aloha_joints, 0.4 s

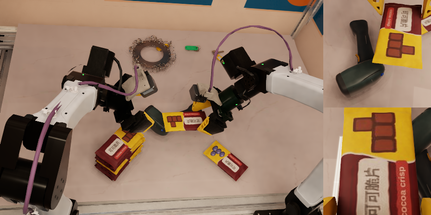R joints 26 96 68 -47 -38 -59, 270 -64 127, -8 64 -76, 100 3 -8, 66. L joints -17 81 54 -29 46 46, 280 92 169, 15 -81 -57, -98 -20 2, 92. Camera -239 205 887, 58 -18 -80, -10 -98 14
[-0.303, 1.418, 0.942, -0.500, 0.811, 0.801, 0.99, 0.453, 1.668, 1.191, -0.816, -0.655, -1.035, 0.70]

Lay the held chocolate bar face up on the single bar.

[-0.254, 1.100, 0.698, -0.458, 0.679, 0.605, 1.00, 0.458, 1.367, 0.830, -0.567, -0.572, -0.793, 0.27]
